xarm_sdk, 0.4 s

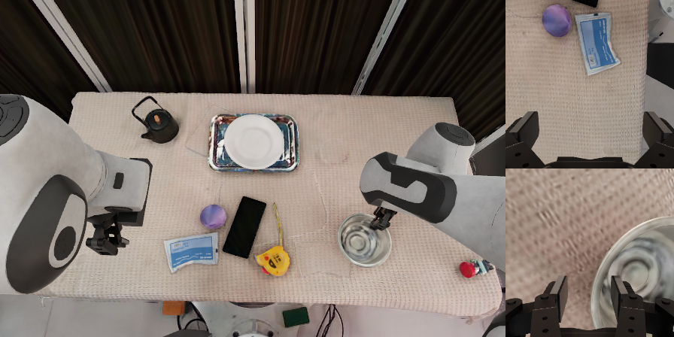R 425 -284 52, -25 10 -96, -86 43 26, 37. L 330 254 311, -1 -1 -100, -100 -3 1, 85. Camera 206 21 881, 37 3 -93, 7 -100 0
right.set_servo_cartesian([425.4, -284.5, 52.1, 164.7, -1.4, -116.2])
right.set_gripper_position(370)
left.set_servo_cartesian([329.7, 253.6, 310.5, 179.6, -0.8, -88.2])
left.set_gripper_position(849)

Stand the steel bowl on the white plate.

right.set_servo_cartesian([421.8, -279.5, 45.7, 164.6, -0.1, -116.3])
right.set_gripper_position(1)
